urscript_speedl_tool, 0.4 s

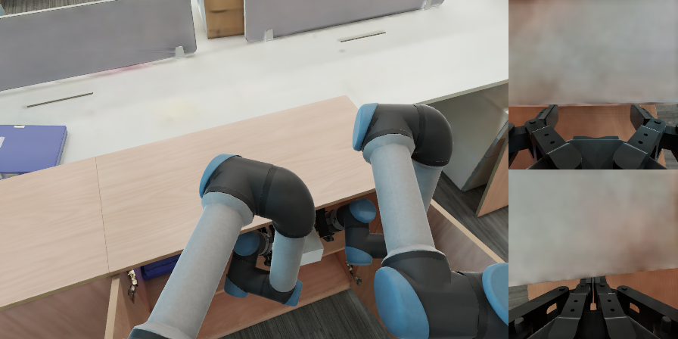R 228 1178 715, -36 88 31, -23 -41 88, 1. L 58 1189 650, 30 85 43, 24 37 -90, 85. Camera 1263, 0 76 65, 100 0 0

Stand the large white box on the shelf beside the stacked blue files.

speedl(in_tool([-0.012, 0.026, 0.029, -0.02, -0.01, 0.02]), a=5) # right
rq_move(255) # right
speedl(in_tool([-0.008, -0.029, 0.027, 0.00, 0.00, 0.00]), a=5) # left
rq_move(1) # left
